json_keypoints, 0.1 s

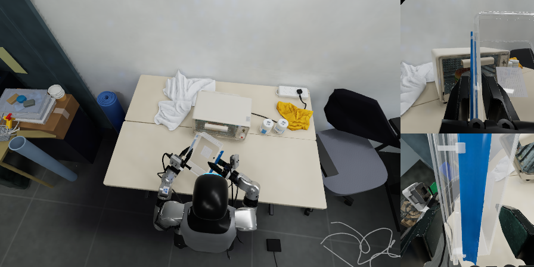R 253 -3 165, 52 85 -1, 63 -40 -67, 60. L 299 107 173, 84 -51 21, -52 -85 1, 12. Camera -127 34 1131, 47 3 -88, 9 -100 2
{"right": {"points": [190.4, -105.4, 166.2, 228.1, 12.7, 191.5, 278.7, -19.3, 138.1]}, "left": {"points": [199.0, 167.7, 147.2, 290.8, 93.0, 172.9, 307.7, 120.7, 172.6]}}

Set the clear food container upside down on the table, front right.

{"right": {"points": [190.7, -104.6, 167.1, 241.2, 5.4, 178.8, 266.2, -10.4, 152.7]}, "left": {"points": [198.4, 167.4, 147.6, 283.4, 81.8, 173.3, 313.0, 129.7, 172.8]}}
